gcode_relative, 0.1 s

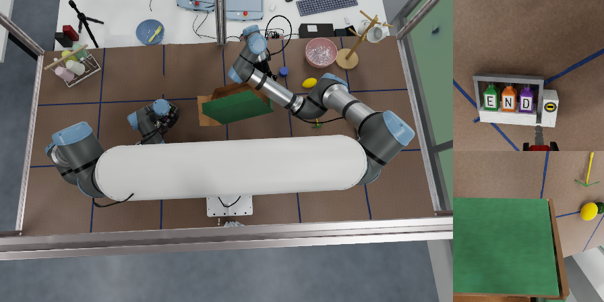R 446 -219 356, -69 -30 -66, 5 -93 37, 10. L 431 381 184, 26 29 -92, -83 55 -6, 26. Camera -148 13 1628, 24 0 -97, -5 -100 -1

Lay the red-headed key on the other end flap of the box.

T1 G91 G1 X0.0 Y0.0 Z0.0 A0.0 B0.0 C0.0 S0.0
T2 G91 G1 X0.3 Y-25.5 Z11.4 A-5.7 B1.9 C2.5 S0.0
